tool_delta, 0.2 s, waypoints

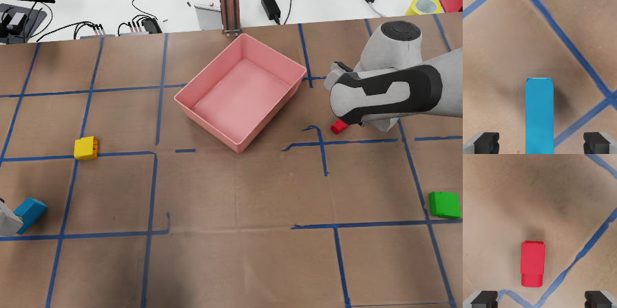R 285 704 436, -1 100 -1, 65 0 -76, 64. L -606 707 183, 1 100 0, 80 0 -60, 63. Camera 804, -5 91 42, 100 6 0

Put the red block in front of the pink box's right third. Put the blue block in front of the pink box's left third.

R507489520500501504500 L500499505500500500501
